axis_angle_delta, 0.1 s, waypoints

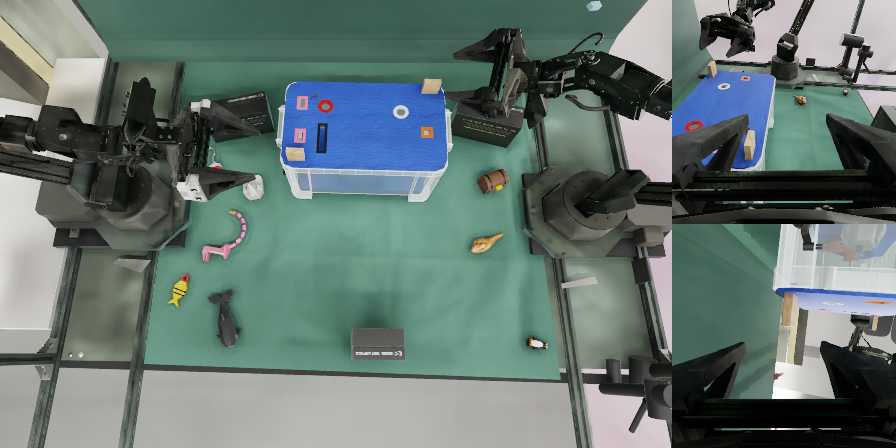R 190 -175 223, 27 86 -43, -96 25 -10, 74. L -3 178 289, 2 -100 -7, -100 -2 8, 74. Camera -302 24 873, 30 2 -95, 2 -100 -1

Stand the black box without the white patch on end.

right position: 2.5 -4.6 -0.9; rotation: -0.76 -0.38 -0.53 0.8; gripper: 7.4
left position: 0.0 0.0 0.0; rotation: -0.49 0.86 0.16 0.1
